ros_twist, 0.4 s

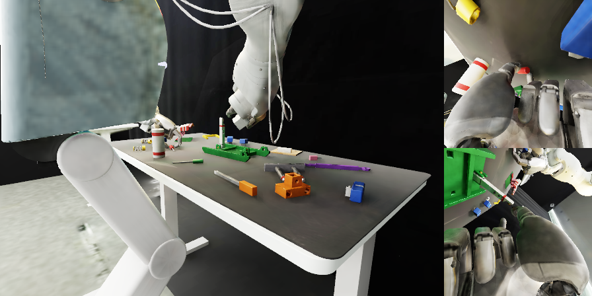R 453 -46 152, 3 91 -41, -98 9 15, 25, tips -36 -79 201, -32 -108 200, -18 -75 101, 2 -78 93, 20 -85 82. L 333 224 12, -9 -36 -93, 97 -25 0, 24, tips -45 84 194, -45 117 196, -21 77 100, 0 79 94, 18 86 83. Camera -139 -683 200, 63 75 -19, 77 -64 0

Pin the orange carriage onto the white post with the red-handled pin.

right_twist: {linear: {x: 0.000, y: 0.000, z: 0.000}, angular: {x: 0.00, y: 0.00, z: 0.00}}
right_gripper: {position: 0.027}
right_thumb: {thumb_x: 0.000, thumb_y: 0.000, thumb_z: 0.000}
right_index: {index_x: 0.000, index_y: 0.000, index_z: 0.000}
right_middle: {middle_x: 0.000, middle_y: 0.000, middle_z: 0.000}
right_ring: {ring_x: 0.000, ring_y: 0.000, ring_z: 0.000}
right_little: {little_x: 0.000, little_y: 0.000, little_z: 0.000}
left_twist: {linear: {x: -0.002, y: 0.001, z: -0.004}, angular: {x: 0.00, y: 0.00, z: 0.00}}
left_gripper: {position: 0.017}
left_thumb: {thumb_x: 0.002, thumb_y: 0.004, thumb_z: -0.002}
left_index: {index_x: 0.002, index_y: -0.006, index_z: -0.002}
left_middle: {middle_x: 0.000, middle_y: 0.000, middle_z: 0.000}
left_ring: {ring_x: 0.000, ring_y: 0.000, ring_z: 0.000}
left_little: {little_x: 0.000, little_y: 0.000, little_z: 0.000}
